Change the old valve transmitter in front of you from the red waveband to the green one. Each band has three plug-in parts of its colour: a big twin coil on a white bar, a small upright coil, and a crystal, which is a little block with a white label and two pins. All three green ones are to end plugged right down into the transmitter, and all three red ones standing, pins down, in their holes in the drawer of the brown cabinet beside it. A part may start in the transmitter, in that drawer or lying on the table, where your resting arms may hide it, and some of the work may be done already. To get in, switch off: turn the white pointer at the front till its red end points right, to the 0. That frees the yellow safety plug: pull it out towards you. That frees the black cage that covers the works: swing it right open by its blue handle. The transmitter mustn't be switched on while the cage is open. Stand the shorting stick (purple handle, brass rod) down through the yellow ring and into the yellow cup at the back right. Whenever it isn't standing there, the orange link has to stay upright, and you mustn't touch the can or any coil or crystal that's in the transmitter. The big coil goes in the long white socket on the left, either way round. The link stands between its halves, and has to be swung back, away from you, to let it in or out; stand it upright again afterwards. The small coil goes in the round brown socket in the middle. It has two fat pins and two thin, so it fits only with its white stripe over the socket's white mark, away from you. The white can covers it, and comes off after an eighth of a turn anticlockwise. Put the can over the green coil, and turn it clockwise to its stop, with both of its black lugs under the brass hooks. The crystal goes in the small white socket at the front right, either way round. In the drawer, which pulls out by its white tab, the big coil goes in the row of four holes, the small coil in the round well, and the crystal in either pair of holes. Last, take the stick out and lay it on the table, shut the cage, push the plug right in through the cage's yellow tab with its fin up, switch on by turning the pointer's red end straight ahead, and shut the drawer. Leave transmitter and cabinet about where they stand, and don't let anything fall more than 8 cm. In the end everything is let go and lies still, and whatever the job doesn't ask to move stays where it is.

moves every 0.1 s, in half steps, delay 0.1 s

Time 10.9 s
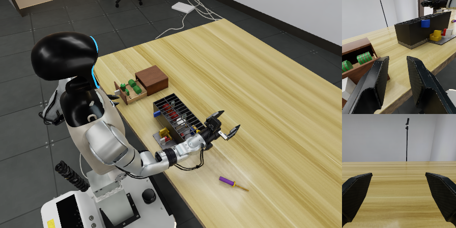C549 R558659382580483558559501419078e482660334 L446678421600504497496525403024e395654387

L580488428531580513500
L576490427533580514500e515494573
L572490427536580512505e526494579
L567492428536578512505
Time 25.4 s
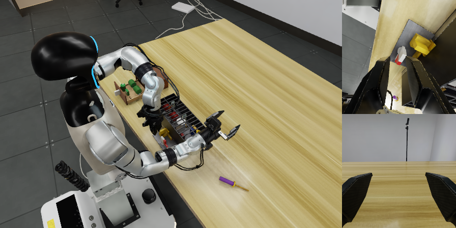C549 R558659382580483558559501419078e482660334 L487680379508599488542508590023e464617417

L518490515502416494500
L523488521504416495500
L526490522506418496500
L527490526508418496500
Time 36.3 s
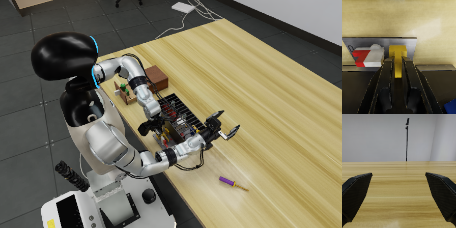C549 R558659382580483558559501419078e482660334 L490690385512599506445501584008e461628418

L495504502
L495504502
L495504502
L495504502
L495504502
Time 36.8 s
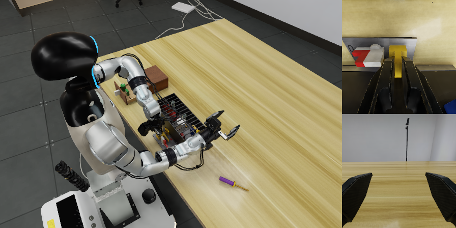C549 R558659382580483558559501419078e482660334 L490690385512599506445502584008e461628418

L495504502
L496502501
L496502501
L496502499
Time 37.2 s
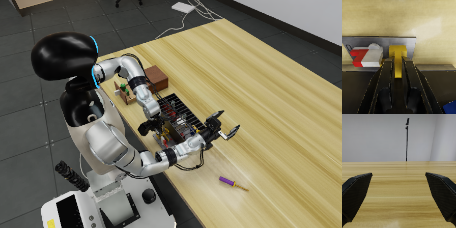C549 R558659382580483558559501419078e482660334 L490690385513599506445502583008e461629418

L497502497
L497502497
L493504495
L489506494
L486508493
L482508490
L486506493
L489504494
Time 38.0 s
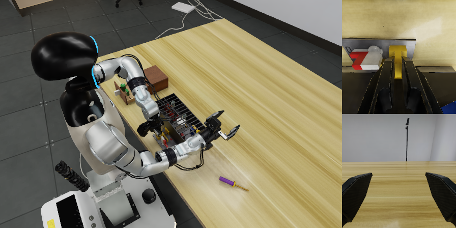C549 R558659382580483558559501419078e482660334 L489690385514599506445502583008e461629418

L491504495
L491504495
L491504495
L491504495
L491504495
L491504495
L491504495
L491504495
L493504495
L493504495
L493504495
L495502496
L495504496
L495504496
L495504496
L494502498
L494502498
L494502498
L495502496
R492506470503500499500 L503498499
R483510439503498497500 L512494502
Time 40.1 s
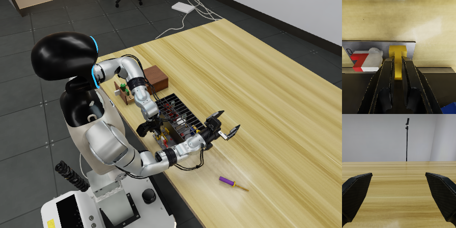C549 R558660381580483558559501419078e480661332 L488690384513599506445502584008e461629418

R468518402504498495500 L512494502497500501515
R461518381506500496500 L510494501498498499515
R453520378 L503482497498500499511
R454514382503502497500 L501468498
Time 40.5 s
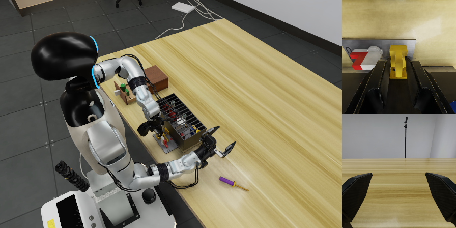C549 R551666362579483559560501420078e472663322 L489690385512599506446502584021e461628419

R463508407 L498446495
R472504427501502498500 L494430494
R487500459 L494432494
R495498477 L494442494
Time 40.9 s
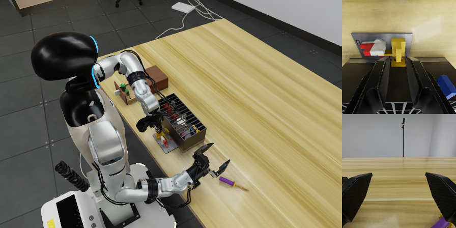C549 R545668350579483559560501420078e466664315 L489680384513599506446502584021e460623420

R500498487 L485446512501500498505e488448515
R499500489 L476442532504500495505e470438526
R499502489 L473446560508500490512
R499502489 L474456574511500487509
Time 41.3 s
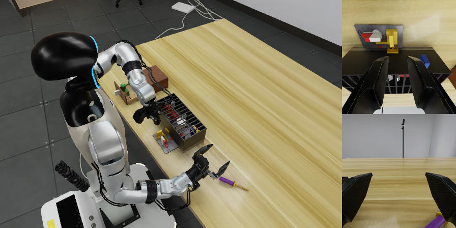C549 R545668350579482559560501420078e466664315 L486671390516598509445501584029e456615424

R499502489 L496482566510500484505
R499502489 L515504548506502483500
R499502489 L517510523502504488500
R499502489 L511504517502500494500
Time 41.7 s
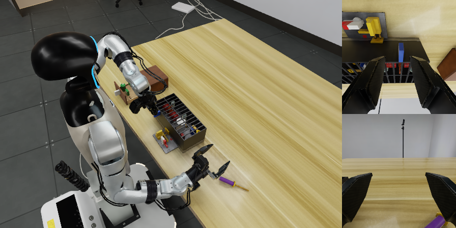C549 R545668350579482559560501420078e465664315 L485669399523596513446502584033e448612428

R501502492 L506500506
R500502494 L505500504
R501502492 L505498504
R500502494 L504498501
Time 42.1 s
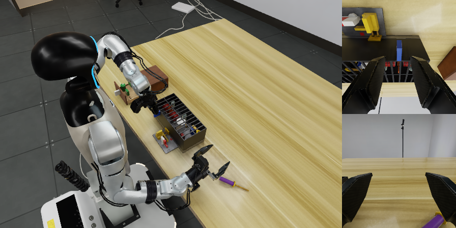C549 R545668349579482559560501420078e465664315 L485670400523596513446502584033e448612428

R500502494 L503498503
R500502494 L503498503
R500502494 L505498504
R500502494 L505498504
R500502494 L505498504
R501502496 L504498501
L504498501
L504498501
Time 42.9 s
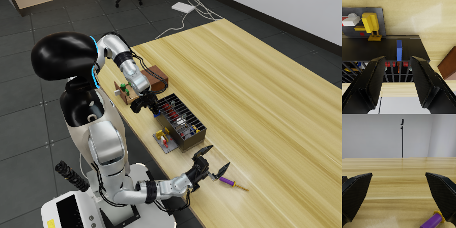C549 R545668349580482558559501419078e465664314 L485670400523596513446502584033e448612428

L503498503
L503498503
L506514506501500498494
L510528508501500498494
L511534510501500498491
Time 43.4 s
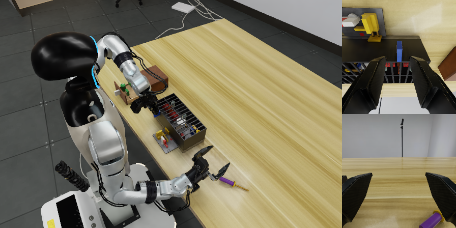C549 R545668348580483558559501419078e465664314 L485672400523596513446502584029e448613428

L512524508501498498494
L510520508
L509518505
L510516508
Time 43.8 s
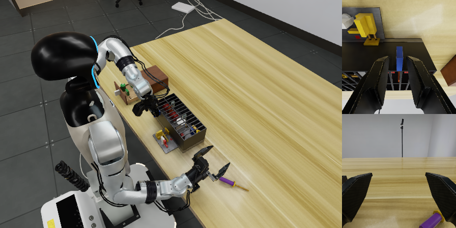C549 R545668349579482558559501419078e465664314 L486676401523597512446502584023e449616428

L510514508
L510514508
L509516505
L507510505
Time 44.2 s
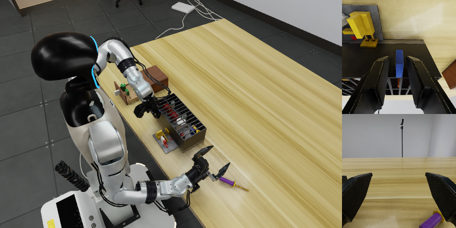C549 R545668349579482558559501419078e465664314 L487679401523596513446502584023e450617428

L505504504501500498494
L505500504501500498494
L505500504501500498488
L503498503501500498490
